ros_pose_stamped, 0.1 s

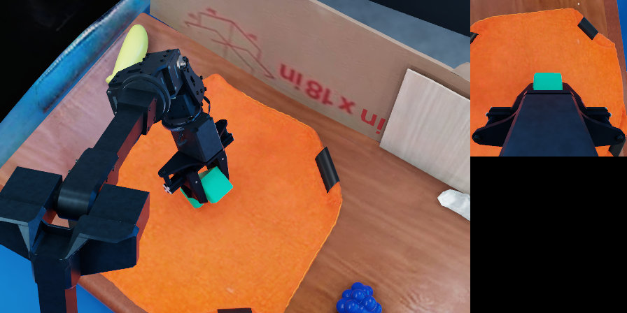R 300 85 57, -15 -43 -89, -99 9 12, 30. Camera 20 -167 843, 37 28 -89, 60 -80 0
pose: {position: {x: 0.3004, y: 0.0848, z: 0.0569}, orientation: {x: 0.664, y: -0.711, z: 0.108, w: 0.205}}
gripper: {position: 0.0302}

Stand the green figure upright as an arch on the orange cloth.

pose: {position: {x: 0.3015, y: 0.0813, z: 0.0658}, orientation: {x: 0.687, y: -0.709, z: 0.057, w: 0.148}}
gripper: {position: 0.0000}
